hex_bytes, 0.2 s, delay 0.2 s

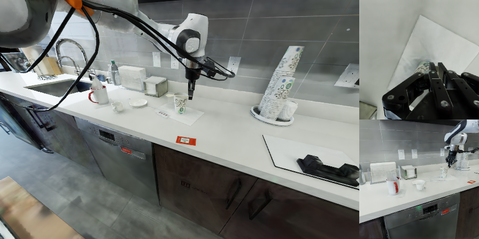R 72 238 622, 3 98 20, -14 20 -97, 11. Camera 359, 2 53 85, 100 -4 0

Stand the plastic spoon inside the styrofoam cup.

7F87B86797DA9A27D7FFF
